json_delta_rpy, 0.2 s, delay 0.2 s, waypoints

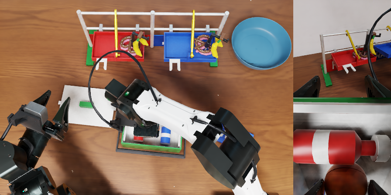R 238 23 42, -2 -18 -98, 100 -9 -1, 45. L 257 257 239, 93 -36 -3, -36 -93 0, 49. Camera 28 32 901, 33 1 -94, 1 -100 -1

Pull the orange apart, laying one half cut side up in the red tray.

{"right": {"position": {"x": 10.0, "y": 0.1, "z": 55.0}, "rotation": {"roll": 2.7, "pitch": -0.9, "yaw": -3.9}, "grip": 0.47}, "left": {"position": {"x": 0.8, "y": -0.9, "z": 0.7}, "rotation": {"roll": 0.6, "pitch": -0.1, "yaw": 0.1}, "grip": 0.62}}
